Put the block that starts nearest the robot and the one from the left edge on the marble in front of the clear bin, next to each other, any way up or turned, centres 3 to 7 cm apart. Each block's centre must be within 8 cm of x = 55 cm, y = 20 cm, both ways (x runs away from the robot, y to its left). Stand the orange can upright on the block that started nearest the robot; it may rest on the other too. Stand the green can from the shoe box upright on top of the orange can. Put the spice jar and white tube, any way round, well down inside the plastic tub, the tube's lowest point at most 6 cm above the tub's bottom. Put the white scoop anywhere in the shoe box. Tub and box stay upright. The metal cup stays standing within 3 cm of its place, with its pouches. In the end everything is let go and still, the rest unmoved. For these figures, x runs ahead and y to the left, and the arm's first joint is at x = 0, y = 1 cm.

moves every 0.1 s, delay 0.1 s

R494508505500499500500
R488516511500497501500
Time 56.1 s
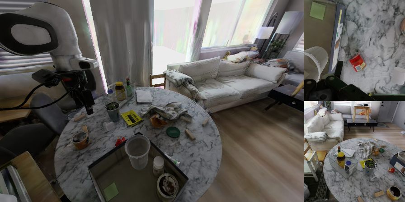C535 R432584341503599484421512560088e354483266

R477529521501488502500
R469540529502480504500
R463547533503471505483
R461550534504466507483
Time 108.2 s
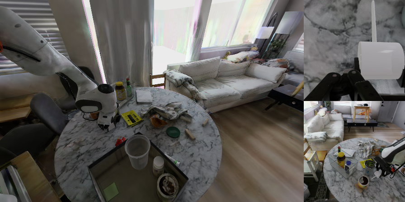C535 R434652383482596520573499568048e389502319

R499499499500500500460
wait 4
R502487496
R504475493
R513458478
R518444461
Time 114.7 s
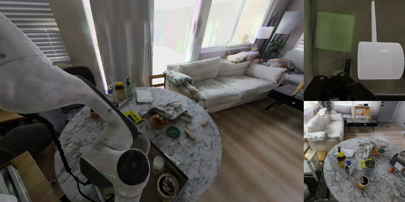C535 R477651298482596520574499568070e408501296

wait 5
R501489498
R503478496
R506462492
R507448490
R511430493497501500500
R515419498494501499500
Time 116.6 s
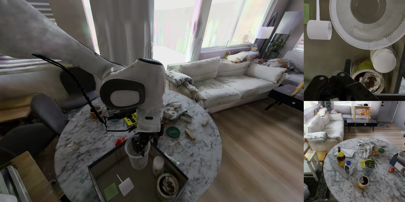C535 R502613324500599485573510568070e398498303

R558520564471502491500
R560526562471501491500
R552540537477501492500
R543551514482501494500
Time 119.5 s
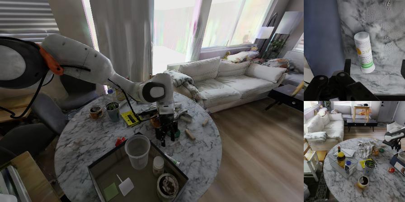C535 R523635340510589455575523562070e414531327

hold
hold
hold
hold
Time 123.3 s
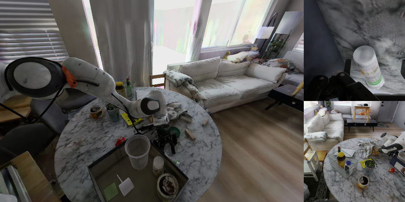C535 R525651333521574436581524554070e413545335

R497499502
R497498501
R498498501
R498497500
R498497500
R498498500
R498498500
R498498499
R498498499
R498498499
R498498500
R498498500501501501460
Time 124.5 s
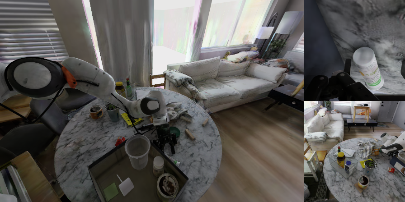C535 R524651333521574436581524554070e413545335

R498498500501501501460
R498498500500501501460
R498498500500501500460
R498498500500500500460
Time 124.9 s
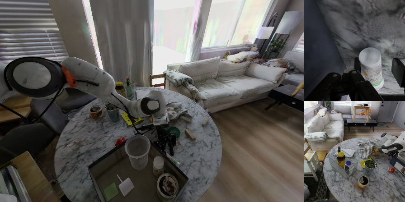C535 R524651333521574437581524554033e413545334

R498499500500500500462
R498499500500500500472
R498498500500501500473
R498498500500501500473
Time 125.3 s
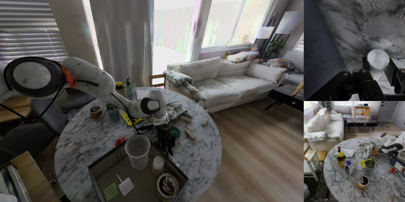C535 R524651333521575437581523554027e413544334

R498498500500501500473
R498498500
R498498500
R498499500
R498499500
R498499500
R498499499
R498499499
R498499499
R498499500
R498499500
R498499500
R498499500
R498499499
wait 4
R498489504
R497478509
R495457516
R493439522
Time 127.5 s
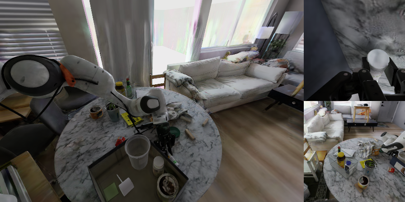C535 R523647334520575437581524553027e411541334

R490427523509503499490
R487423522518506498490
R480428513526511497490
R472434505532515498490
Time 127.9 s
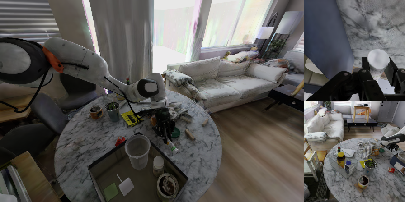C535 R521622343519583447586513550027e406525329

R465442498536518499490
R460448494538519499490
R455454488538520501490
R452457485538520502490
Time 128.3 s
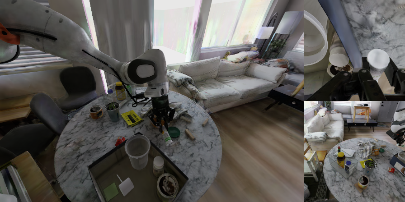C535 R513606341512595472593499537027e399507316

R450460480538521503490
R450461477537521504490
R449465474537522506490
R448467472536522507490
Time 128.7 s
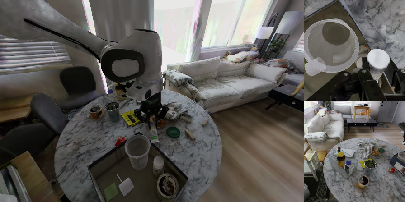C535 R497594334503600508599496513027e387490294

R455490477530519506490
R463511483524515504490
R479527493516509501490
R493535499509505499490
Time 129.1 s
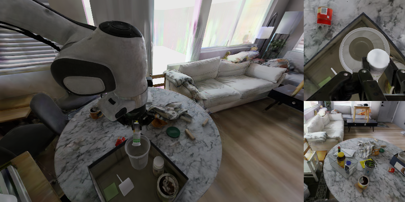C535 R484593329499596529600501500027e380485280

R505527500504503498490
R513516499502503497490
R517507499501503497490
R518502498501502496490
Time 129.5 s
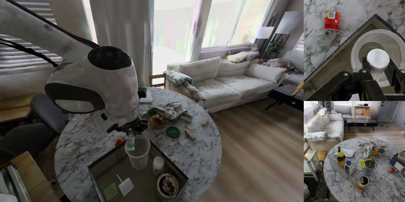C535 R481600330498595532600503499027e379485279

R518501498501502496490
R518501497501502497490
R518501497501502497490
R517501497501502497490
R517501497501502497490
R517501497501502497490
R517501497501502497490
R517501497501502497490
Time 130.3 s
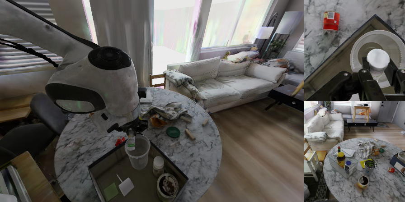C535 R482600330499595533600501498027e380485280

R516501496500502497490
R513501496
R510500498
R507499500
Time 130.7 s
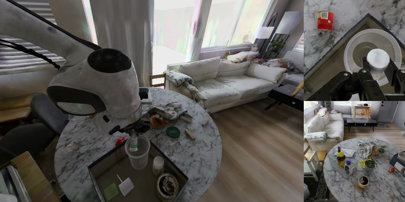C535 R484600329501595532600500497027e380485280

R506499500
R505499500
R505499500
R505499500
R505499500
R505499500
R505499500
R503499500
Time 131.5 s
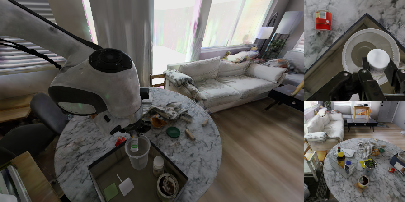C535 R485600329502595532600499497027e381485281

hold
hold
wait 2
R501510503
R502520505
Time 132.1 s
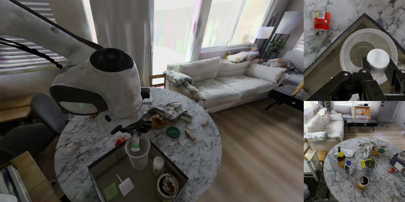C535 R486601330502594533600499497027e382486283

R502535507
R502546507
R501546506
R500546506
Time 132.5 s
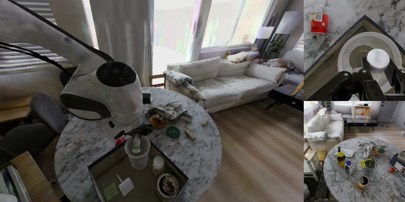C535 R486611332502594533600499497027e386488289

R500541505
R500535505
R501524503
R502519502
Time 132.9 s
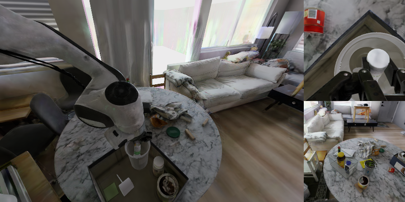C535 R486622333502595532600499497027e390491296

R502515502
R502514501
R502513501
R502512500
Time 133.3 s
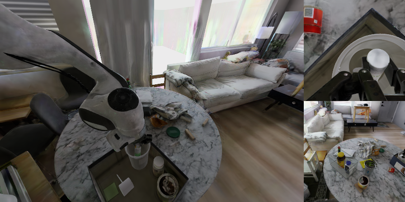C535 R486625334502595532600499497027e392493299

R502511501
R502510501
R501510501
R501508500
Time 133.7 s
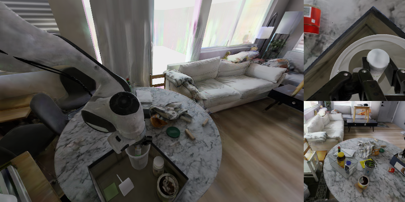C535 R486628335502595532600499497027e393494301

R501506499
R501503499
hold
hold
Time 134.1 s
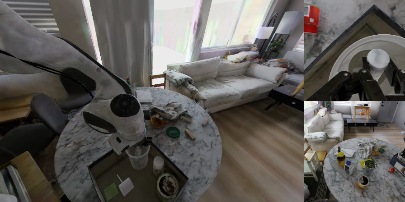C535 R486630335502595532600499497027e394495302

hold
R500501499501500500514
R500500499501500500510
R500500499501500500510
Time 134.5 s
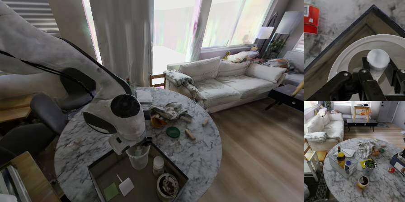C535 R486630334502595532600499497035e394495302

hold
hold
hold
hold
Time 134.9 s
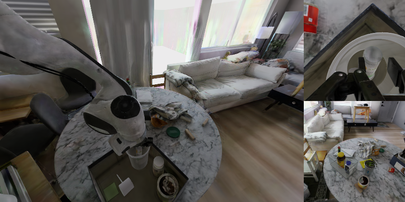C535 R487630334502595532600499497037e394495302

hold
hold
hold
hold
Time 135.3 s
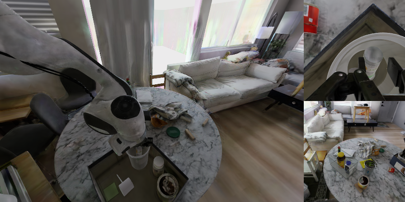C535 R487630335502594533600499497037e394494301

R499489500
R499479500
R499467501
R497458500499500501500
R491452506493501505516
R484450513488501508516
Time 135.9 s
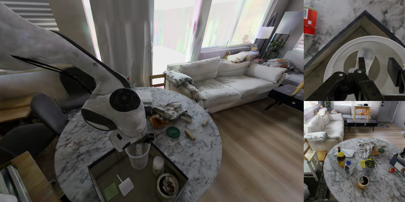C535 R488621335503595532600498498040e391492298

R474464531479500512530
R466480545472500515520
R464503553465500516513
R467521555460500516500
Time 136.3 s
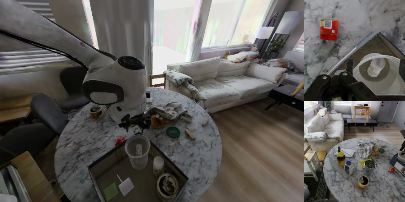C535 R476611350486599509599514501069e389494303

R473536553457500515500
R479544550456499514500
R485550535460499511500
R488553522465499508500
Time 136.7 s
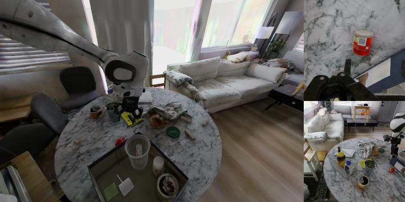C535 R465620365471593479596529497069e392505319

R495546504475499504500
R499536492484500501500
R503516488490501498500
R504500490493501498500
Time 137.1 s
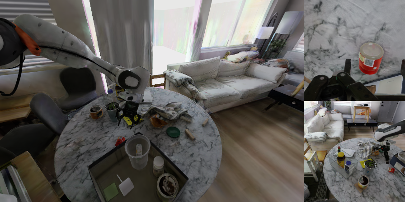C535 R461636366467587463594533493069e397519332

R505491494495501497500
R505490495495501497500
R504491494495501497500
R503492494495501498500
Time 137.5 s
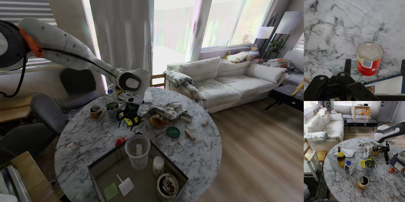C535 R462636366467587463594533493069e397520333

R502492493495501498500
R502492493495501498500
R502492493495501498500
R502492494495501498500
R502492494495501498500
R501493495495501498500
R501494495496501498500
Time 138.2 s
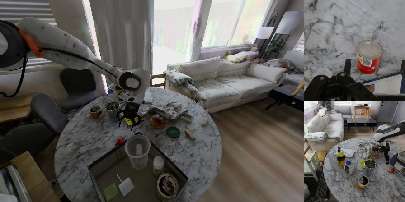C535 R463635366467586462594532493069e397520332

R501494495496501498500
R501494495496501498500
R501494495496501498500
R500494495496500498500
R500494496496500498500
R500495496496500498500
R500495496496500499500
R500495496496500499500
R500495496496500499500
R500495496497500498500
R500495496497500498500
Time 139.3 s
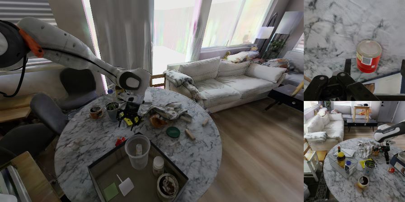C535 R463635365468586461594532492069e397520332

R500496497497501498500
R500496498497501499500
R500496498
R497505494
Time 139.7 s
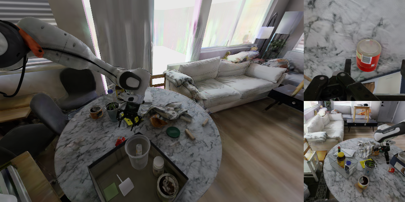C535 R463635365467586461594532492069e397520333

R494514491
R491523486
R489530485
R489531486499501498500
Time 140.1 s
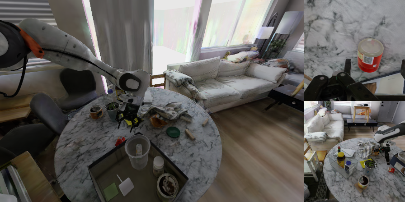C535 R461638363467585460594532491069e397520333

R491523490
R492519492
R493515494
R493514495
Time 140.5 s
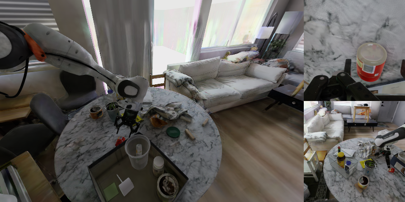C535 R460644360467585459594532490069e397521333

R493514496
R493512497
R493512497
R493512497
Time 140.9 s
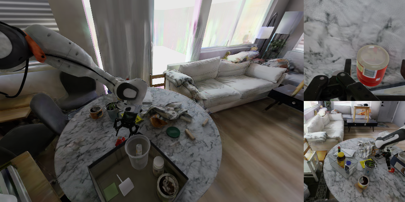C535 R458647358467585459594532490069e397521333

R494513496
R495511497
R496509499
R496507500
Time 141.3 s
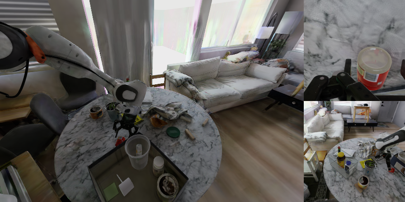C535 R458649357467585459594532490069e397521334

R496505501
R497505501
R497505501
R497505501
R497505501
R497505501
R497504501
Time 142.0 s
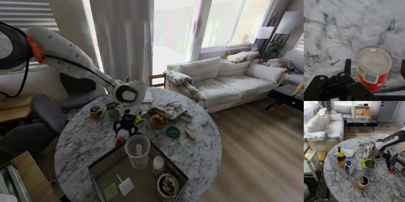C535 R458650357468585459594531490069e397521334

R497502500
hold
hold
hold
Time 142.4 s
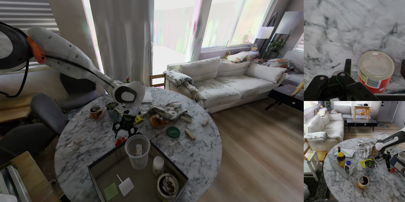C535 R457650358468586459595531490069e396521334

hold
R500499499500501499460
R500499499500501499460
R500499500500500500460
R499498500500500500460
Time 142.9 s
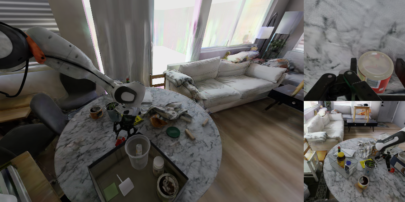C535 R457651357468586460595530490046e396521334

R500498500500500500460
R500498500500500500460
R500498500500500500460
R500498500500500500460
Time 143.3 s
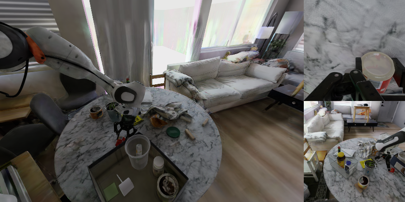C535 R457651357468586460595530490044e396521334

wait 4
R499487500
R499476500
R499454500
R497436498
R502421492504500497490
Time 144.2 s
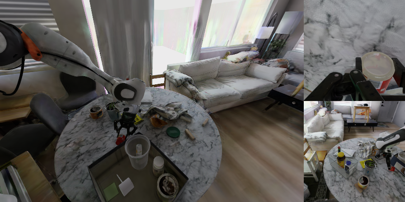C535 R458640359469587461595530490044e393514330

R507414486508499493490
R515416474513499489490
R520421465516499487490
R529434455518499486490
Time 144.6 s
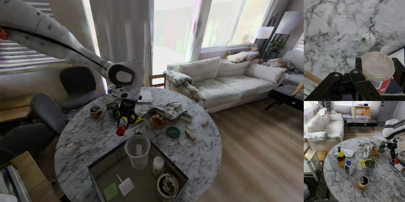C535 R466615354479594472598519492044e388501316

R534444449519498486490
R540457445520497486490
R544466444519497485490
R539488451515496488490
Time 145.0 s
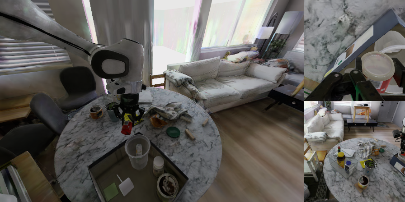C535 R478603341492599490599508492044e385491300

R533506459511496490490
R519522476506495494490
R510531491503496496490
R505524500501496498490
